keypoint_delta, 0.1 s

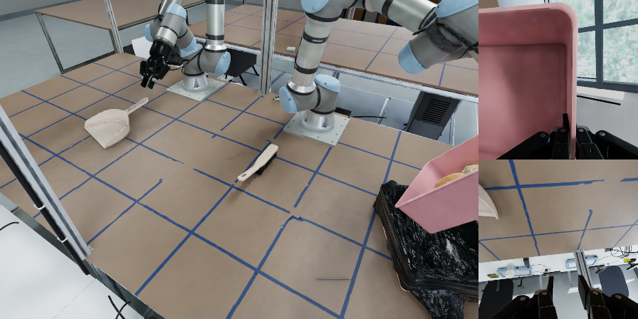R -343 477 979, -33 64 -70, 85 -12 -51, 34. L 606 292 430, 59 56 -58, 40 -83 -39, 5. Camera 763, 0 65 76, 100 0 0

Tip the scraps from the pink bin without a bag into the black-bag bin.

R500500500496501502504499498 L485534515517438485528435474
